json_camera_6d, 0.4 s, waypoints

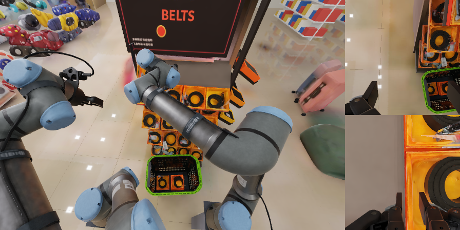R -11 -198 836, 34 11 93, -9 99 -8, 24. L -381 -48 645, 1 19 98, 100 9 -3, 88. Camera 1777, 1 -64 -77
{"right": {"position": [-0.011, -0.198, 0.836], "rotation": [0.936, 0.057, -0.346, -0.092, 0.992, -0.085], "gripper": 0.024}, "left": {"position": [-0.381, -0.048, 0.645], "rotation": [0.090, -0.978, 0.189, 0.996, 0.086, -0.032], "gripper": 0.088}}

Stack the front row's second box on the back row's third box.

{"right": {"position": [-0.007, -0.194, 0.882], "rotation": [0.936, 0.056, -0.346, -0.091, 0.992, -0.085], "gripper": 0.024}, "left": {"position": [-0.381, -0.048, 0.645], "rotation": [0.090, -0.978, 0.189, 0.996, 0.086, -0.032], "gripper": 0.088}}
